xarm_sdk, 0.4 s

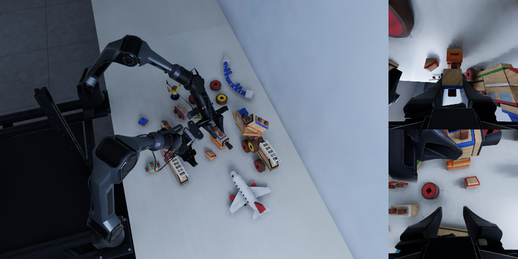R 322 -51 54, 35 25 -90, 32 -94 -14, 48. L 449 -14 71, 26 -66 -70, 93 38 -1, 31. Camera 180 -662 1129, 15 54 -83, 97 -26 0
right.set_servo_cartesian([322.4, -51.5, 54.4, -171.2, -24.2, 15.1])
right.set_gripper_position(407)
left.set_servo_cartesian([449.5, -14.3, 70.9, -179.2, 45.6, 112.8])
left.set_gripper_position(266)

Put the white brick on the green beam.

right.set_servo_cartesian([323.9, -49.8, 55.5, -171.1, -24.6, 15.2])
right.set_gripper_position(412)
left.set_servo_cartesian([456.2, -13.6, 73.9, -181.2, 46.1, 112.3])
left.set_gripper_position(172)
